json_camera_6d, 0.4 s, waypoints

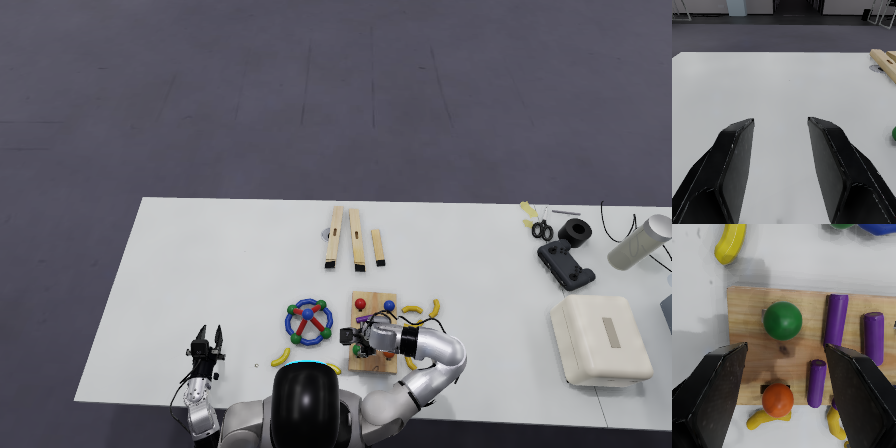R 68 321 1082, -17 47 86, 2 -88 48, 45. L -327 276 1068, -1 -74 68, 100 -1 0, 33. Camera 1184, 0 -54 -84
{"right": {"position": [0.068, 0.321, 1.082], "rotation": [-0.984, -0.105, -0.141, 0.025, -0.876, 0.482], "gripper": 0.045}, "left": {"position": [-0.327, 0.276, 1.068], "rotation": [-0.008, -0.675, -0.737, 1.000, -0.011, -0.001], "gripper": 0.033}}

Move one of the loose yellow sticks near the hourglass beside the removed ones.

{"right": {"position": [-0.019, 0.376, 1.106], "rotation": [-0.975, 0.115, -0.190, -0.199, -0.829, 0.522], "gripper": 0.046}, "left": {"position": [-0.327, 0.275, 1.068], "rotation": [-0.009, -0.672, -0.741, 1.000, -0.011, -0.002], "gripper": 0.033}}
